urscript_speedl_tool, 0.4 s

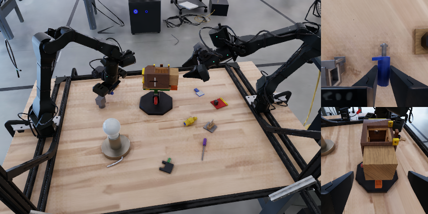R 103 534 788, -87 49 2, 3 1 100, 72. L -246 690 839, -22 97 13, 48 -1 88, 14. Camera 726, 0 69 73, 100 0 0

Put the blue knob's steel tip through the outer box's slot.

speedl(in_tool([0.000, 0.000, 0.000, 0.00, 0.00, 0.00]), a=5) # right
rq_move(25) # right
speedl(in_tool([-0.055, -0.075, -0.115, -0.40, -0.19, 0.40]), a=5) # left
rq_move(255) # left
